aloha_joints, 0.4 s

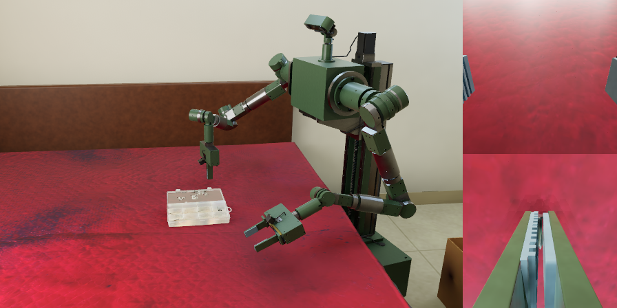R joints 138 -60 -133 -97 55 113 43, 396 -301 33, 0 0 -100, 2 -100 0, 3. L joints -63 -90 102 -130 20 37 -16, 464 391 91, 93 -1 -38, -1 -100 1, 86. Camera 983 1618 874, -32 -88 -34, -94 34 0
[-1.103, -1.566, 1.788, -2.268, 0.347, 0.642, -0.273, 1.00, 2.407, -1.041, -2.320, -1.698, 0.957, 1.964, 0.759, 0.04]

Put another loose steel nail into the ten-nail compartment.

[-1.108, -1.559, 1.786, -2.272, 0.342, 0.649, -0.274, 1.00, 2.515, -1.067, -2.280, -1.750, 1.049, 2.101, 0.841, 0.00]
